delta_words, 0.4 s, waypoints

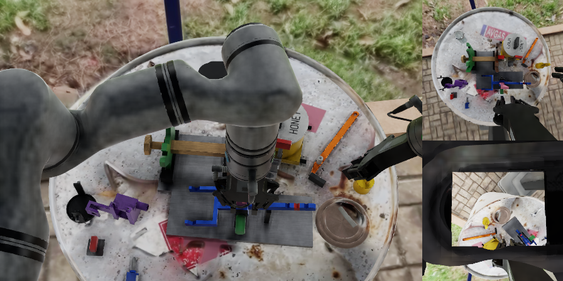R 223 707 370, -39 91 17, -69 -16 -71, 18. L 48 699 303, 1 100 1, 100 -1 -9, 24. Camera 846, 0 86 51, 100 0 0

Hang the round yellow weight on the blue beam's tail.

R right 49 up 30 away 34 tipnear 3 cw 30 tipright 11 open 1 L left 1 tipaway 0 open 1
